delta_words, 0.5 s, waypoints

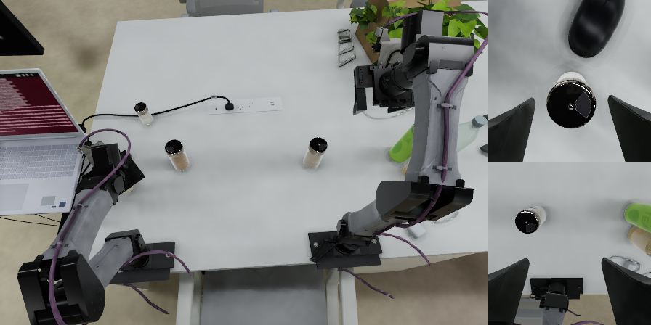R 319 551 444, -3 89 46, 100 0 6, 87. L -404 795 347, -41 77 49, 77 0 64, 87. Camera 853, -1 88 47, 100 2 0

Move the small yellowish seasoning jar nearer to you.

L left 4 down 17 away 2 tipnear 1 cw 1 tipright 1
